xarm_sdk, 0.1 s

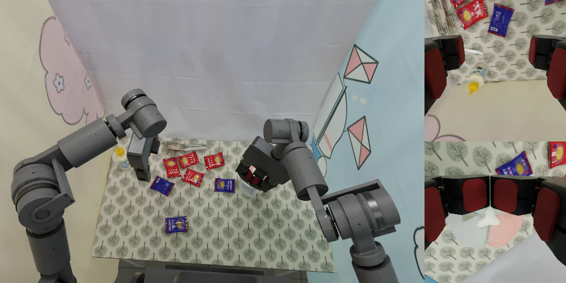R 477 -121 160, 5 20 -98, 51 84 20, 1. L 485 280 267, 7 12 -99, -99 13 -6, 106. Camera 37 11 1261, 49 3 -87, 6 -100 0
right.set_servo_cartesian([476.7, -121.3, 159.6, 168.4, -3.5, 149.4])
right.set_gripper_position(12)
left.set_servo_cartesian([485.3, 280.3, 266.5, -176.7, 7.4, -97.2])
left.set_gripper_position(850)

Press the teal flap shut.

right.set_servo_cartesian([472.4, -116.2, 159.3, 168.4, -3.5, 149.1])
right.set_gripper_position(0)
left.set_servo_cartesian([485.3, 280.2, 266.5, -176.6, 7.4, -97.1])
